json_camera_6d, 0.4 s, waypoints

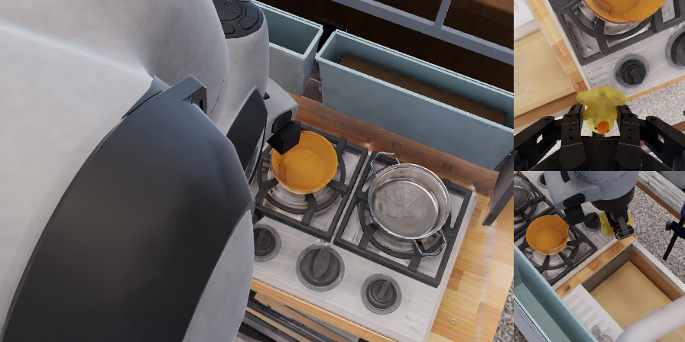R -52 57 870, -7 57 82, 68 63 -38, 37. Camera 859, 0 -43 -90
{"arm": {"position": [-0.052, 0.057, 0.870], "rotation": [0.733, -0.526, 0.431, 0.677, 0.631, -0.379], "gripper": 0.037}}

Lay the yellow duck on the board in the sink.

{"arm": {"position": [-0.051, 0.054, 0.852], "rotation": [0.743, -0.520, 0.421, 0.666, 0.634, -0.393], "gripper": 0.000}}
